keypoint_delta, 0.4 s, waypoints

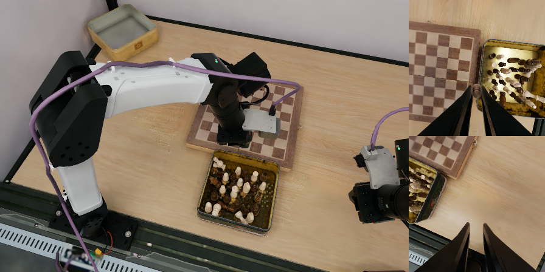R 317 591 217, -7 91 40, 99 0 16, 20. L 94 622 365, 35 94 -4, -13 1 -99, 13. Camera 725, 0 85 52, 100 0 0

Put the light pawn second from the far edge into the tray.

R500500500504500501495500499 L500514461497499493499500467
